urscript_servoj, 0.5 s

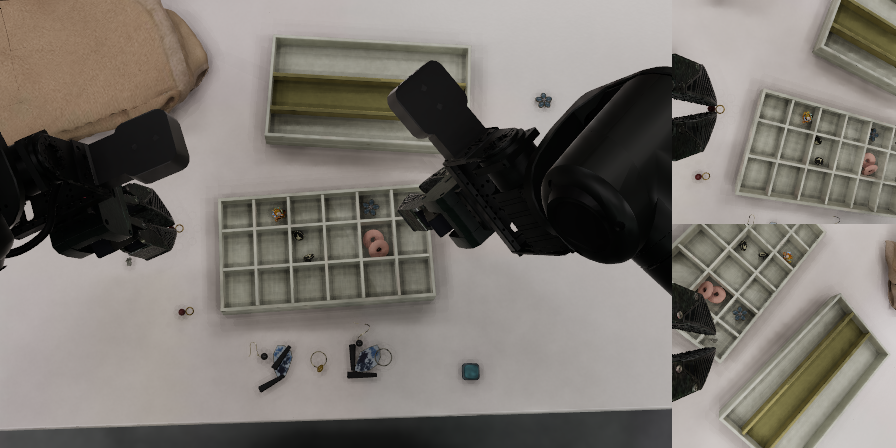R joints -28 -30 45 -101 -51 73 -14, 418 -97 75, 29 24 -93, 64 -76 0, 13. L joints -53 51 -85 -98 31 43 -28, 401 171 56, 9 -33 -94, -96 -27 1, 7. Camera 157 3 943, 26 -1 -97, -4 -100 0
servoj([-0.4954, -0.5276, 0.7803, -1.7678, -0.8956, 1.2748, -0.2496]) # right
rq_move(220) # right
servoj([-0.9285, 0.8882, -1.4826, -1.7154, 0.5405, 0.7525, -0.4808]) # left
rq_move(237) # left

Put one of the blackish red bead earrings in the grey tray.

servoj([-0.4977, -0.5428, 0.7804, -1.7675, -0.8910, 1.2694, -0.2291]) # right
rq_move(217) # right
servoj([-0.9310, 0.8749, -1.4745, -1.7201, 0.5577, 0.7798, -0.4635]) # left
rq_move(255) # left
